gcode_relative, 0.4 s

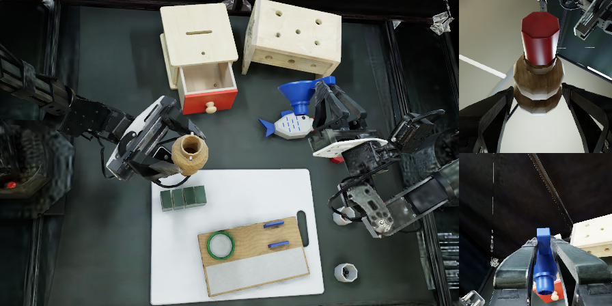R 34 -60 338, 98 21 4, 20 -84 -50, 14. L -62 155 308, -48 -69 53, 82 -57 -1, 52. Camera -252 200 863, 32 -18 -93, -6 -98 17

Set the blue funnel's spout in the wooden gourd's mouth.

T1 G91 G1 X-25.8 Y33.9 Z23.5 A1.8 B-15.9 C0.0 S0.2
T2 G91 G1 X0.0 Y0.0 Z0.0 A0.0 B0.0 C0.0 S39.5
